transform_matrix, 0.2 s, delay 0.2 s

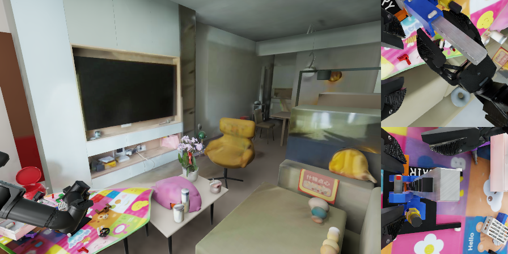R 379 -41 108, -5 50 -87, 99 10 0, 52. L 280 -25 154, 33 -89 -32, -60 -46 66, 44. Camera -243 -1218 1021, 89 39 -24, 41 -91 0
right matrix: -0.091 0.995 -0.048 0.379 0.862 0.102 0.497 -0.041 0.499 0.003 -0.866 0.108; gripper: 0.052
left matrix: 0.730 -0.597 0.333 0.280 0.029 -0.459 -0.888 -0.025 0.683 0.658 -0.317 0.154; gripper: 0.044

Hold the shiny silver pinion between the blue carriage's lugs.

right matrix: -0.090 0.995 -0.049 0.380 0.862 0.103 0.496 -0.058 0.498 0.003 -0.867 0.138; gripper: 0.053
left matrix: 0.731 -0.596 0.334 0.280 0.030 -0.461 -0.887 -0.026 0.682 0.658 -0.319 0.154; gripper: 0.045
